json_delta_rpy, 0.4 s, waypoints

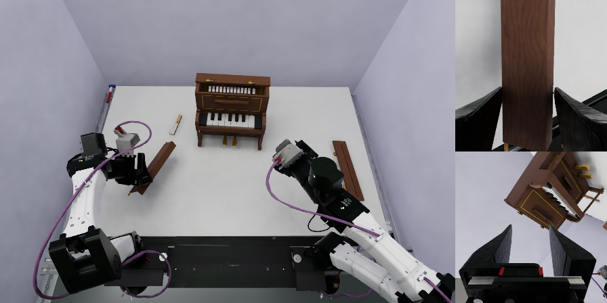R 273 -172 265, 90 39 -20, -43 69 -59, 54. L 232 292 136, 47 -44 -77, -27 -90 35, 55. Camera -159 19 971, 51 -1 -86, 1 -100 1

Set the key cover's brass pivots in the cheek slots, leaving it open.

{"right": {"position": {"x": -0.2, "y": 19.5, "z": 7.1}, "rotation": {"roll": -8.6, "pitch": -11.3, "yaw": 7.3}, "grip": 0.59}, "left": {"position": {"x": 2.9, "y": -72.2, "z": 56.6}, "rotation": {"roll": -13.3, "pitch": 1.9, "yaw": -7.9}, "grip": 0.15}}
